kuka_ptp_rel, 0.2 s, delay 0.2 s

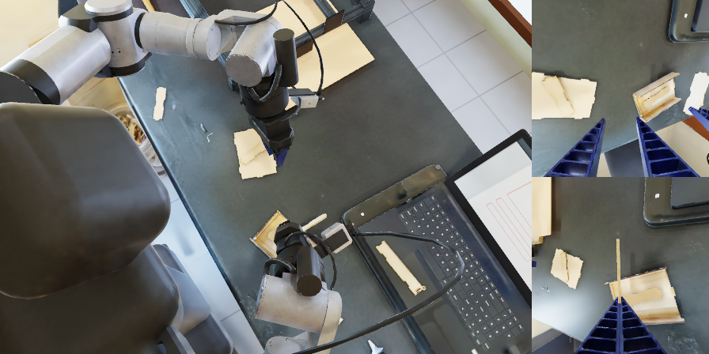R joints -6 -33 12 -140 -41 89 -43, 305 -124 108, 41 39 -82, -4 -90 -44, 3. L joints -59 41 -42 -92 80 86 41, 366 37 127, -7 -39 -92, -7 -92 40, 40. Camera 159 -212 1043, 17 24 -96, 81 -59 0

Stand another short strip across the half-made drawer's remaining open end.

R: PTP_REL {A1 -1.99, A2 -5.88, A3 5.06, A4 -1.03, A5 1.90, A6 0.94, A7 0.55}
R: GRIP(0.0)
L: PTP_REL {A1 -0.67, A2 0.37, A3 -2.87, A4 -1.50, A5 -3.74, A6 2.34, A7 -4.69}
L: GRIP(40.1)
